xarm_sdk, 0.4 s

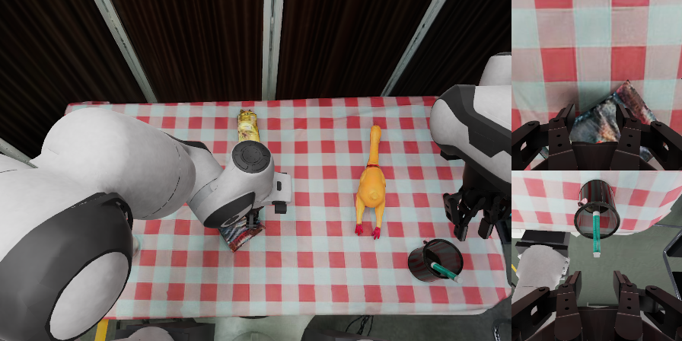R 283 -406 236, -64 -10 -76, 15 -99 0, 38. L 364 32 26, -1 2 -100, -100 -2 1, 48. Camera 108 -2 899, 39 3 -92, 5 -100 -1
right.set_servo_cartesian([283.5, -406.4, 236.3, 179.8, 40.3, 8.4])
right.set_gripper_position(381)
left.set_servo_cartesian([363.8, 32.0, 26.0, 179.5, 0.9, -89.0])
left.set_gripper_position(481)

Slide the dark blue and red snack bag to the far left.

right.set_servo_cartesian([283.5, -406.3, 236.4, 179.9, 40.3, 8.4])
right.set_gripper_position(382)
left.set_servo_cartesian([354.7, 92.6, 27.0, 180.1, 0.0, -104.3])
left.set_gripper_position(480)
